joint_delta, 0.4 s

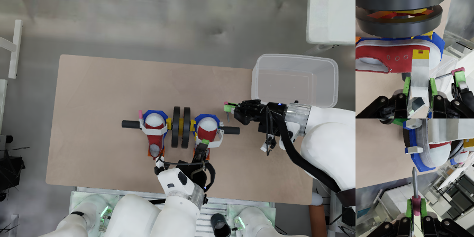R joints 50 -10 -39 -131 61 130 125, 530 -159 216, 18 79 -58, -56 57 60, 12. L joints 23 -37 -76 -133 -32 161 -117, 391 -83 218, 64 -31 -70, 74 1 67, 26. Camera 448 11 819, 5 0 -100, 8 -100 0

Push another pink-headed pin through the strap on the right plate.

R500500500500500500500488 L532507469501501523497474
